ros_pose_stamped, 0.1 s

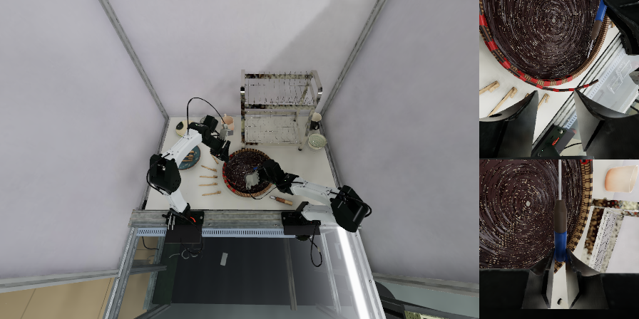R 253 -91 114, 56 57 -61, 64 16 75, 14. L 277 93 176, -3 -61 -79, -58 -63 51, 47. Camera -190 -4 979, 50 2 -87, 1 -100 -2
right_pose: {position: {x: 0.2529, y: -0.0906, z: 0.1135}, orientation: {x: 0.478, y: 0.758, z: 0.434, w: 0.092}}
right_gripper: {position: 0.0140}
left_pose: {position: {x: 0.2774, y: 0.0930, z: 0.1761}, orientation: {x: 0.900, y: -0.293, z: 0.083, w: 0.312}}
left_gripper: {position: 0.0474}

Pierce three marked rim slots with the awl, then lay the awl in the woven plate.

right_pose: {position: {x: 0.2555, y: -0.0718, z: 0.1336}, orientation: {x: 0.389, y: 0.786, z: 0.469, w: 0.102}}
right_gripper: {position: 0.0000}
left_pose: {position: {x: 0.2676, y: 0.0518, z: 0.1764}, orientation: {x: 0.883, y: -0.305, z: 0.026, w: 0.356}}
left_gripper: {position: 0.0463}
